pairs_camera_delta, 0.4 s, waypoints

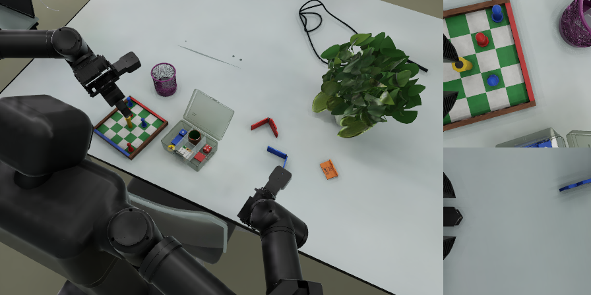R 135 203 1242, 20 24 95, 80 51 -30, 39. L -315 -121 1365, 18 41 89, 59 68 -43, 30. Camera 1236, 0 -51 -86

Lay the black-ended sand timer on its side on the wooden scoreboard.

R: position x=-1 y=+6 z=+12 rotation rx=-0.5 ry=-0.2 rz=-0.3 grip=-1 | L: position x=+0 y=+0 z=+0 grip=-1
